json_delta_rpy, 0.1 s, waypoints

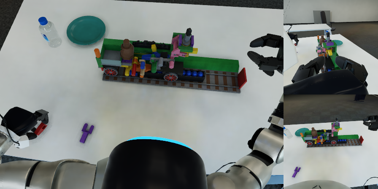R 398 -243 245, 25 95 -18, 97 -25 0, 24, tips -15 64 132, -15 95 129, -51 38 63. L 150 383 28, 10 -6 -99, 90 -43 11, 41, tips 6 55 128, 7 105 135, 43 37 57. Camera -4 10 699, 44 6 -90, 14 -99 0

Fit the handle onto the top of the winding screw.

{"right": {"position": {"x": 0.0, "y": -0.3, "z": 0.0}, "rotation": {"roll": -0.3, "pitch": -0.2, "yaw": -0.2}, "grip": 0.32, "thumb": {"thumb_x": 0.1, "thumb_y": 0.6, "thumb_z": -0.1}, "index": {"index_x": 0.3, "index_y": -1.1, "index_z": -0.3}}, "left": {"position": {"x": 19.4, "y": -65.3, "z": 73.0}, "rotation": {"roll": 3.7, "pitch": 3.6, "yaw": -6.8}, "grip": 0.00, "index": {"index_x": 0.0, "index_y": 0.1, "index_z": 0.0}, "middle": {"middle_x": 0.0, "middle_y": 0.0, "middle_z": -0.1}}}
